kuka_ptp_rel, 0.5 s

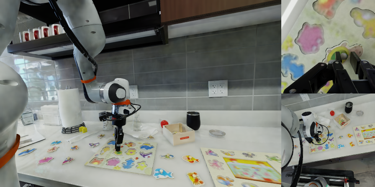R joints 7 15 0 -143 4 145 45, 410 57 27, -22 2 -98, 66 74 -13, 19. Camera -8 -313 352, 88 46 -11, 46 -89 -7

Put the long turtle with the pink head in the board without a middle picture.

PTP_REL {A1 0.00, A2 0.00, A3 -0.01, A4 0.11, A5 -0.01, A6 -0.10, A7 0.00}
GRIP(19.5)
